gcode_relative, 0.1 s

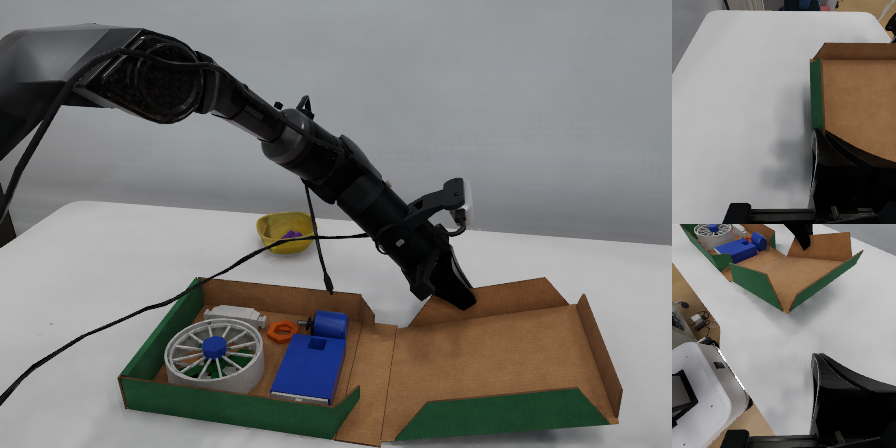R 209 -319 57, 46 54 -70, 76 -65 1, 0. L 401 -114 61, 1 -72 -70, -100 -2 1, 2. Camera -167 -73 435, 88 18 -45, 20 -98 0

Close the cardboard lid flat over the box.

T2 G91 G1 X1.3 Y0.0 Z-0.4 A0.2 B0.0 C0.2 S0.0
